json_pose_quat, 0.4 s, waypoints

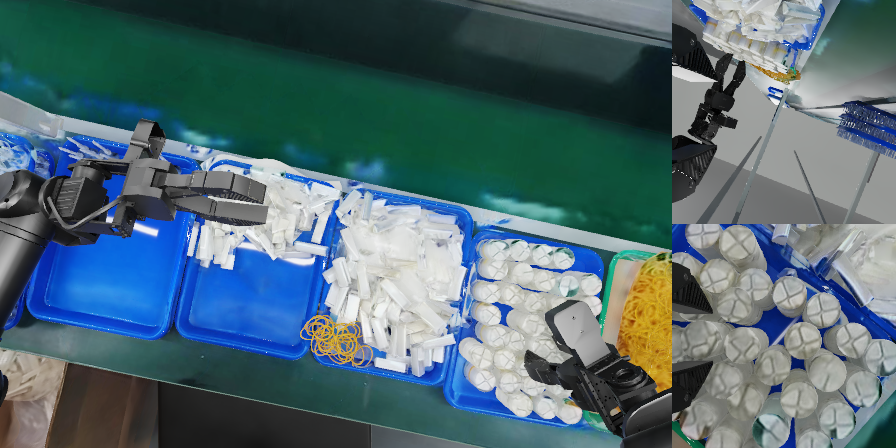R 236 -539 137, 0 1 -100, 48 -88 -1, 45. L 474 -85 272, -14 -99 -3, 36 -7 93, 61. Camera 424 -180 920, 3 -1 -100, -1 -100 1
{"right": {"position": [0.236, -0.539, 0.137], "rotation": [0.003, -0.969, -0.248, -0.001], "gripper": 0.045}, "left": {"position": [0.474, -0.085, 0.272], "rotation": [0.675, 0.711, 0.084, -0.178], "gripper": 0.061}}

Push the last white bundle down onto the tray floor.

{"right": {"position": [0.238, -0.540, 0.153], "rotation": [0.005, -0.970, -0.244, 0.000], "gripper": 0.009}, "left": {"position": [0.473, -0.085, 0.272], "rotation": [0.676, 0.710, 0.086, -0.181], "gripper": 0.062}}
